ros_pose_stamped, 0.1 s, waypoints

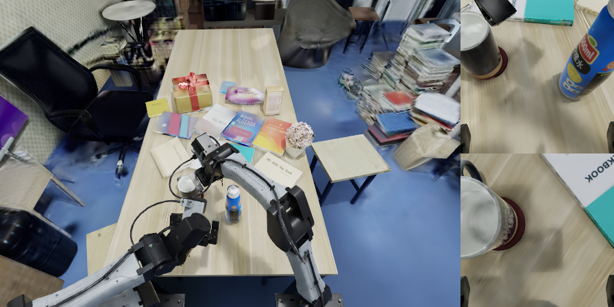R 395 73 151, 33 24 -91, 57 -82 0, 97. L 219 89 180, 74 -18 -65, -21 -98 4, 98. Camera -83 -16 877, 63 1 -78, 0 -100 -2
right_pose: {position: {x: 0.3949, y: 0.0731, z: 0.1509}, orientation: {x: -0.933, y: -0.292, z: -0.198, w: 0.065}}
right_gripper: {position: 0.0972}
left_pose: {position: {x: 0.2189, y: 0.0892, z: 0.1799}, orientation: {x: 0.904, y: -0.087, z: 0.415, w: 0.061}}
left_gripper: {position: 0.0982}

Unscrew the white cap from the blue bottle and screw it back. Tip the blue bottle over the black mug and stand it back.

right_pose: {position: {x: 0.4024, y: 0.0330, z: 0.2008}, orientation: {x: -0.965, y: -0.156, z: -0.197, w: 0.077}}
right_gripper: {position: 0.0980}
left_pose: {position: {x: 0.2139, y: 0.0535, z: 0.1449}, orientation: {x: 0.850, y: -0.060, z: 0.521, w: 0.042}}
